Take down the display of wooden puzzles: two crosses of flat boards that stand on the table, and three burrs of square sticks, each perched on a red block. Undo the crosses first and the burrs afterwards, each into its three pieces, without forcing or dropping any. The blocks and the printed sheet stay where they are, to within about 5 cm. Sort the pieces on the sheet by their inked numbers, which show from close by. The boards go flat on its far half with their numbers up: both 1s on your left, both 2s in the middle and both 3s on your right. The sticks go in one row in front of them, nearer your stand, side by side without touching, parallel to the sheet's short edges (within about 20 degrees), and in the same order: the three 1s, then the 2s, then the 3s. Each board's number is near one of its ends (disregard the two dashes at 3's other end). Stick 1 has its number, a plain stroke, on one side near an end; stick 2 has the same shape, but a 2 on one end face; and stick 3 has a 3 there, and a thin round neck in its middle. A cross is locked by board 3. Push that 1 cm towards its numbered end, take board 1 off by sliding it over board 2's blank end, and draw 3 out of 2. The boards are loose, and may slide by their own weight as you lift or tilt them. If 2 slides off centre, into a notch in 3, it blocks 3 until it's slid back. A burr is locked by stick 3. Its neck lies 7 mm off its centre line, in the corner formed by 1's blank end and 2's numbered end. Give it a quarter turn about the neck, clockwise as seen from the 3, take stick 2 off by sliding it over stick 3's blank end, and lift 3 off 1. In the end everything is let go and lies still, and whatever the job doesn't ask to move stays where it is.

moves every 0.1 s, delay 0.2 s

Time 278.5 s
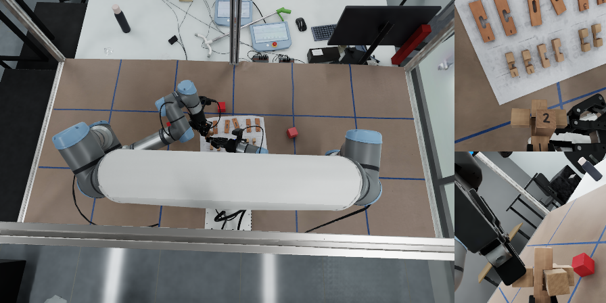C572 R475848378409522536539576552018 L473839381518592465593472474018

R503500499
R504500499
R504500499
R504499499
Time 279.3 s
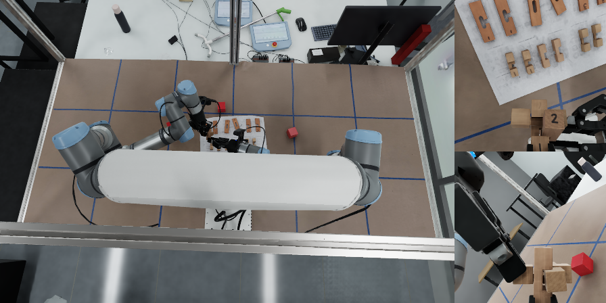C572 R477848377409522536539576552018 L473839381518592465593472474018

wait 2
R503499500
R507498499
R510497498
R513495498
R514495498
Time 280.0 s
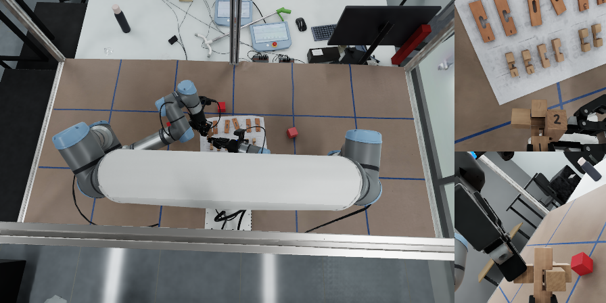C572 R478848377409522536539576552018 L473839381518592465593472474018

R513495498
R513495498
R512495497
R512494497
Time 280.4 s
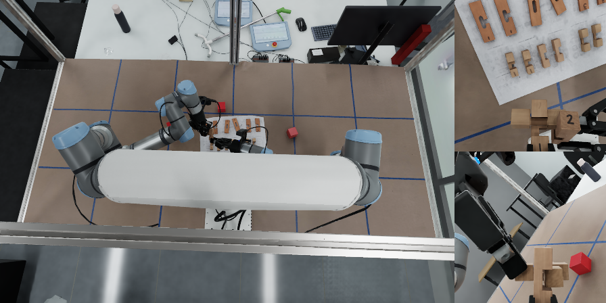C572 R481847376409522536539576552018 L473839381518592465593472474018

R511494496
R510495496
R509495496
R508495497
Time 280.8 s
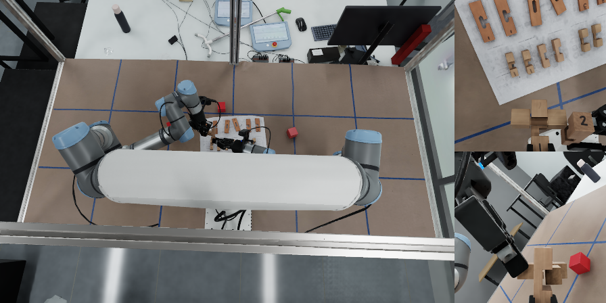C572 R484845376409522536539576552018 L473839381518592465593472474018

R508496497
R507496498
R506497498
R506497498
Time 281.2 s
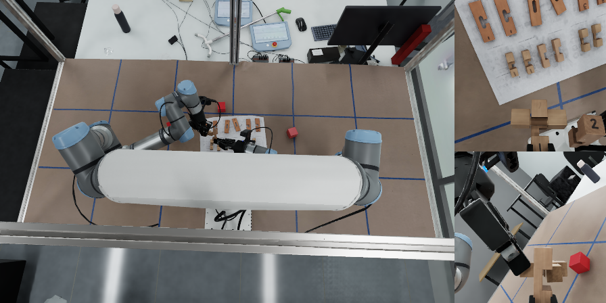C572 R486844375409522536539576552018 L473839381518592465593472474018

R505497498
R505497498
R504498499
R504498499
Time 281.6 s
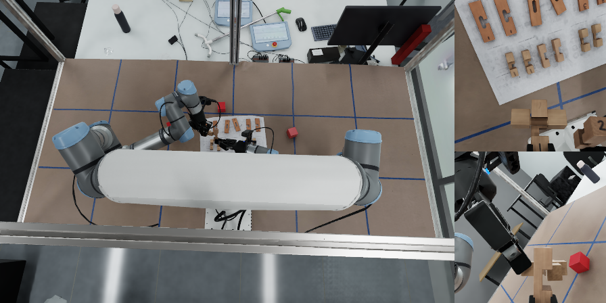C572 R487843374409522536539576552018 L473839381518592465593472474018

R504498499
R504498499
R504498499
R503498499
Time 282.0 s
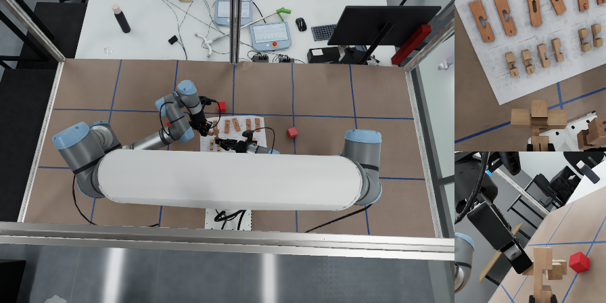C572 R488843374409522536539576552018 L473839381518592465593472474018

R503498499
R503498499
R503498499
R503498499
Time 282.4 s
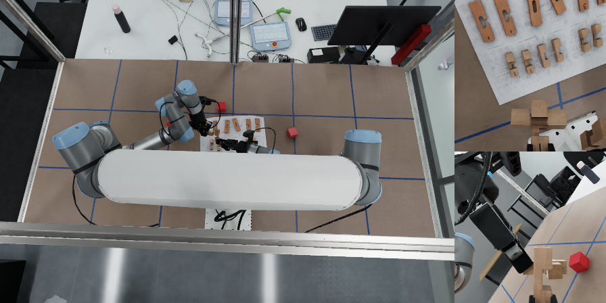C572 R489842373409522536539576552018 L473839381518592465593472474018

R503499499
R502499500
hold
hold
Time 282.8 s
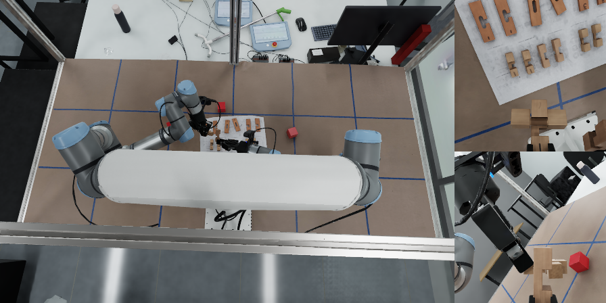C572 R490842373409522536539576552018 L473839381518592465593472474018

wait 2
L495500502501502499490
L482498507504506494490
L461493513508513488490
L439486516513521481490
L420477515518528476490
L407468509522533473490
